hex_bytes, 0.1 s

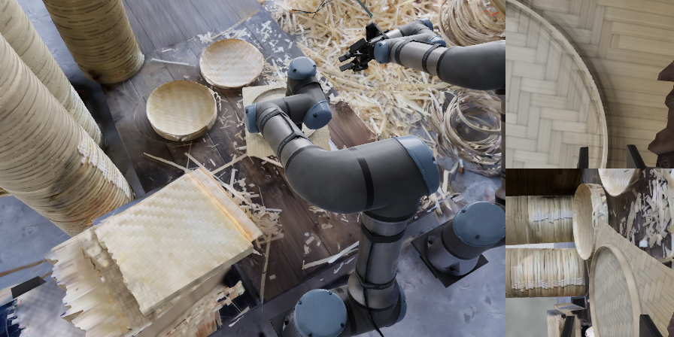R 318 1047 1094, -92 26 -30, 25 96 7, 49. L 132 1102 811, 0 100 0, 22 0 -98, 30. Camera 1216, 0 85 53, 100 0 0

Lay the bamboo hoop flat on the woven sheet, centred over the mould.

8008008008008008006E27FE7FE731800800800504
